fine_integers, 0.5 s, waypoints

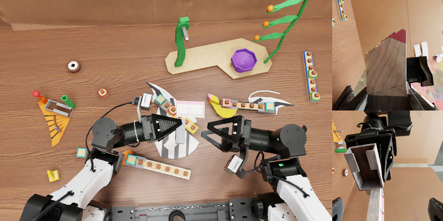R 206 -72 273, 24 97 3, -2 -3 100, 83. L 237 7 250, 14 -99 4, -16 2 99, 38. Camera 44 46 888, 34 -2 -94, -6 -100 0
20598,-7225,27262,2346,20492,21175,8305,23720,740,24971,15376,-72,2356,3798

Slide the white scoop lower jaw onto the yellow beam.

20451,-3870,24363,-496,20958,20650,8354,23964,983,25167,15355,50,2399,0
